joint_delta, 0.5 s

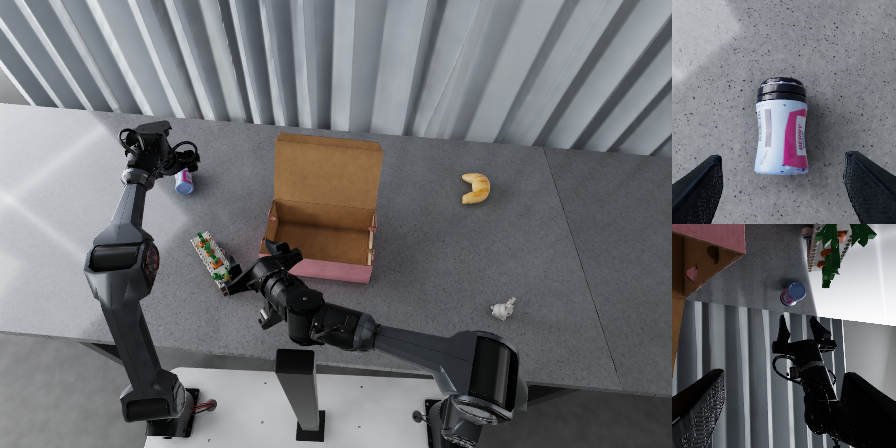R joints 72 96 -77 -60 34 -104, 247 127 201, 71 54 -45, -57 82 7, 68. L joints 7 126 -118 8 58 -16, 545 389 103, 49 18 -85, 35 -94 0, 71. Camera -100 -31 834, 56 -1 -83, 3 -100 3

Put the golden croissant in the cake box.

R432241685503486505509 L500500500500500500501
